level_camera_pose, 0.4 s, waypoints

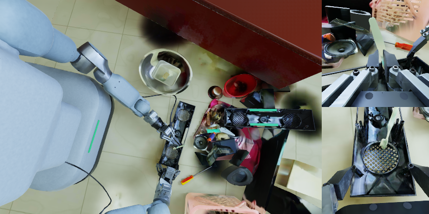R 49 950 -118, 21 72 67, 95 1 -31, 86. L 100 910 -36, 71 18 -68, -67 -12 -73, 8. Camera 1002, 0 98 19, 100 0 0
R512738220521572567595501469086 L525727241571518432433488427008

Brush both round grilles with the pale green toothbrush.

R513737221521571567595501469070 L525728241571519432433488427000
